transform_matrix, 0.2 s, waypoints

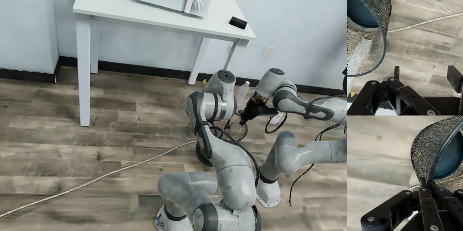R 228 -159 349, -3 13 -99, 12 99 12, 6. L 263 143 452, 30 -12 -94, 15 99 -8, 70. Camera -394 794 1301, 56 -44 -70, -42 -88 22
right matrix: -0.993 0.116 -0.027 0.228 0.112 0.986 0.127 -0.159 0.041 0.123 -0.992 0.349; gripper: 0.006
left matrix: -0.941 0.147 0.305 0.263 0.115 0.986 -0.121 0.143 -0.318 -0.079 -0.945 0.452; gripper: 0.070

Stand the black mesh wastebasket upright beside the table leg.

right matrix: -0.987 0.156 -0.035 0.225 0.150 0.981 0.125 -0.188 0.053 0.118 -0.992 0.346; gripper: 0.000
left matrix: -0.942 0.149 0.302 0.265 0.118 0.986 -0.121 0.151 -0.315 -0.078 -0.946 0.464; gripper: 0.069
